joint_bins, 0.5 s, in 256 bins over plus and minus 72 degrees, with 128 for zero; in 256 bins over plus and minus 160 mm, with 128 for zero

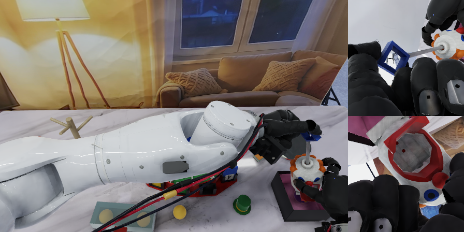R joints -130 -57 94 -112 -32 15 -32, 394 -374 166, 77 28 -57, -49 83 -25, 68, tips -77 -84 192, -63 -174 207, -50 -116 104, -25 -109 113, -14 -106 107. L joints 26 -85 -8 -87 -71 26 26, 411 -298 327, -14 -99 5, 66 -13 -74, 32, tips -26 111 211, -7 141 206, -23 116 122, -2 109 119, 11 106 111. Camera 82 -8 695, 72 1 -69, 0 -100 -1

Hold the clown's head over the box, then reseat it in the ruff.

127 129 131 120 133 131 134 130 128 128 128 128 128 128 128 128 128 128 128 128 128 128 128 126 149 105 105 108 156 144 45 128 128 128 128 128 128 128 128 128 128 128 128 128 128 128
